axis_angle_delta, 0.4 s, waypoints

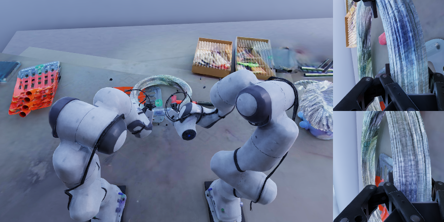R 493 -68 114, 83 17 -53, -52 -11 -85, 48. L 484 56 117, 64 -54 -54, -53 20 -83, 50. Camera -188 -17 1093, 56 -1 -83, -4 -100 -2

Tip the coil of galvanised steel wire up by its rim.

right position: 3.5 -0.5 4.2; rotation: 0.05 0.97 -0.25 4.7; gripper: 1.4
left position: 3.0 -2.2 5.0; rotation: -0.69 0.68 -0.26 4.1; gripper: 1.0
